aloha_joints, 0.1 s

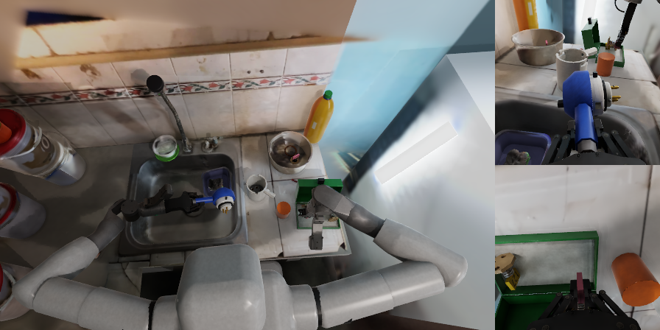R joints 121 79 -129 -127 -17 -36 71, 297 -285 237, 9 -1 -100, 8 100 0, 7. L joints -93 73 125 -101 -77 -17 -47, 380 128 280, 17 -95 -25, -97 -20 11, 24. Camera 42 -45 1238, 45 -2 -89, -8 -100 -2
[-1.622, 1.273, 2.176, -1.759, -1.347, -0.297, -0.828, 0.33, 2.109, 1.370, -2.254, -2.219, -0.298, -0.630, 1.231, 0.09]

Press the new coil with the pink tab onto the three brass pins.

[-1.622, 1.273, 2.176, -1.759, -1.347, -0.297, -0.829, 0.00, 2.140, 1.379, -2.238, -2.224, -0.252, -0.649, 1.269, 0.00]
